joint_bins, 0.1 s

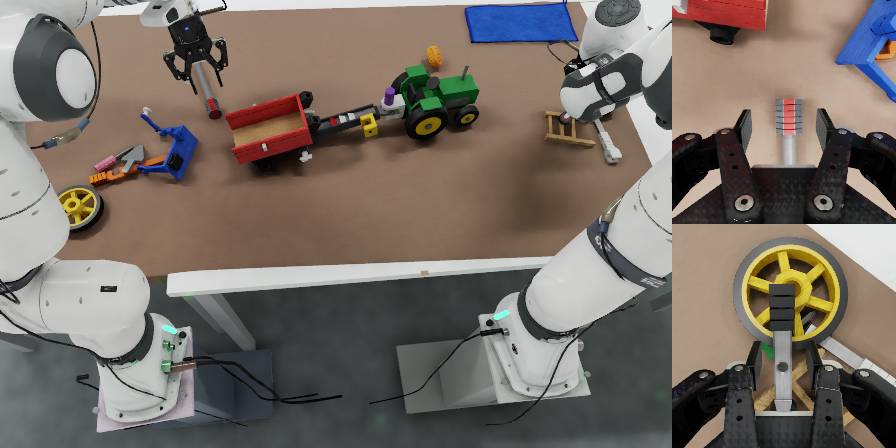R joints 27 2 -51 -142 -43 160 69, 500 -637 57, 23 -37 -90, -80 -60 4, 41. L joints -9 22 -10 -97 -7 101 153, 550 274 91, -36 -12 -93, -31 95 -1, 58. Camera -235 17 914, 44 -3 -90, -6 -100 0

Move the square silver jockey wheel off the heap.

127 128 130 128 128 128 128 120 128 128 128 128 128 128 128 170
